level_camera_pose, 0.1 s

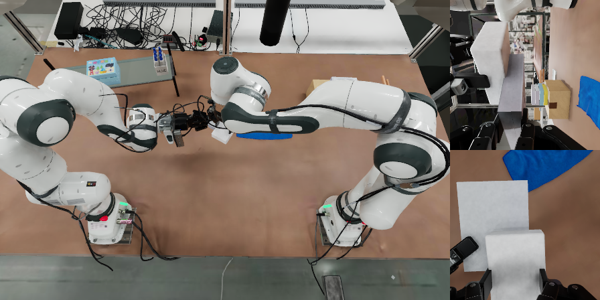R 14 859 473, 0 100 0, 85 0 -52, 59. L -27 896 536, 100 1 8, -1 100 0, 25. Camera 1159, 2 91 40, 100 -2 0
R503715368500600500585500448059 L493724384600501508499600500025

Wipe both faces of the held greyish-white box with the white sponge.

R504708369500600500585500447020 L493724384600500508500600500000
